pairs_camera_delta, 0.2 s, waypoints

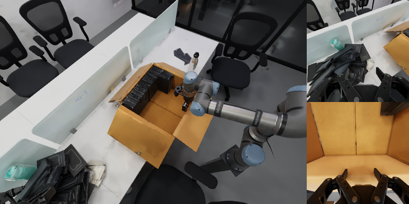R 253 35 1040, 15 57 81, 54 -73 41, 87. L -458 372 575, -23 7 97, 87 -43 24, 88. Camera 1107, 0 -50 -87

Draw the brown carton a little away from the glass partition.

R: position x=+9 y=+4 z=-7 rotation rx=-0.3 ry=+0.2 rz=-0.1 grip=+1 | L: grip=+1
